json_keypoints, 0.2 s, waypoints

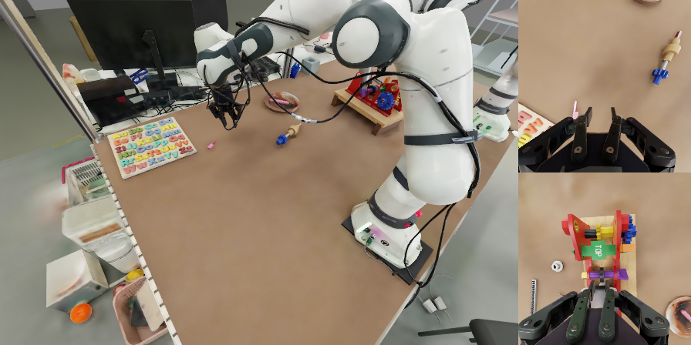R 445 -93 220, -7 -2 -100, 14 99 -3, 25. L 631 690 111, -13 -14 -98, -79 -59 19, 44. Camera 4 1086 669, 47 -45 -76, -62 -78 7
{"right": {"points": [453.6, -90.5, 339.4, 442.3, -115.7, 220.4, 448.5, -70.9, 218.9]}, "left": {"points": [647.3, 706.7, 228.5, 606.1, 671.3, 116.8, 656.2, 708.6, 104.7]}}

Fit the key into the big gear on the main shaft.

{"right": {"points": [453.5, -90.4, 339.5, 442.3, -115.3, 220.5, 448.3, -71.1, 219.1]}, "left": {"points": [651.8, 737.9, 210.5, 613.1, 711.5, 95.6, 666.5, 745.2, 87.4]}}
